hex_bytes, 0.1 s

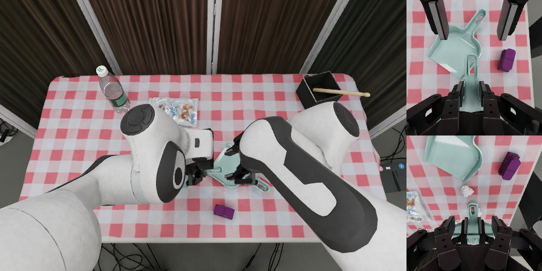R 65 683 206, -53 85 1, -2 0 -100, 55. L -11 728 209, 33 94 0, -1 0 -100, 23. Camera 890, -1 92 39, 100 1 0

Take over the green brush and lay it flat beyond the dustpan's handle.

7FF7FF8788077E1815743800800800800800800FF7
